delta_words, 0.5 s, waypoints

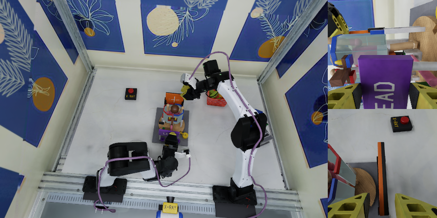R 111 745 551, -76 64 14, 16 -2 99, 25. L 61 844 356, 18 7 98, -5 100 -6, 49. Camera 946, 2 85 52, 100 -2 0

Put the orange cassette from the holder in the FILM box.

R right 1 tipaway 1 cw 1 open 1 L right 8 up 12 away 2 tipaway 1 ccw 1 tipright 6 close 25
